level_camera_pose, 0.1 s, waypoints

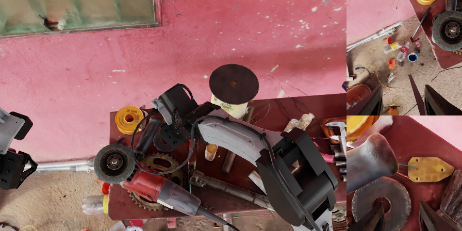R -17 814 405, -29 90 33, 76 0 65, 40. L -322 602 231, 15 92 37, 94 -2 -34, 48. Camera 844, -2 87 49, 100 2 0
R496703351471590533576500565040 L420650308515592537594498466048

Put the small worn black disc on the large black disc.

R496705351471590533576501565040 L420650308515591538594499466047
